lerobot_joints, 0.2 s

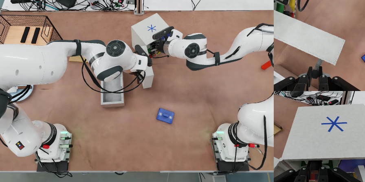R joints -36 71 83 -124 -125 129 76, 535 -76 184, 61 41 -68, 55 -83 -1, 17. L joints -48 4 -11 -132 5 153 -7, 319 21 207, 16 -24 -96, -82 -57 1, 18. Camera -90 27 1044, 34 0 -94, 0 -100 0
{"right_j1.pos": -36.2, "right_j2.pos": 71.2, "right_j3.pos": 83.3, "right_j4.pos": -124.1, "right_j5.pos": -124.9, "right_j6.pos": 129.5, "right_j7.pos": 75.9, "right_grip.pos": 19, "left_j1.pos": -48.4, "left_j2.pos": 4.4, "left_j3.pos": -10.7, "left_j4.pos": -132.0, "left_j5.pos": 4.5, "left_j6.pos": 153.0, "left_j7.pos": -6.9, "left_grip.pos": 20}

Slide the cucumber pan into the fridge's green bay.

{"right_j1.pos": -35.5, "right_j2.pos": 71.4, "right_j3.pos": 82.8, "right_j4.pos": -123.4, "right_j5.pos": -124.3, "right_j6.pos": 129.3, "right_j7.pos": 75.3, "right_grip.pos": 38, "left_j1.pos": -48.3, "left_j2.pos": 4.2, "left_j3.pos": -10.6, "left_j4.pos": -132.1, "left_j5.pos": 4.8, "left_j6.pos": 153.0, "left_j7.pos": -7.0, "left_grip.pos": 0}
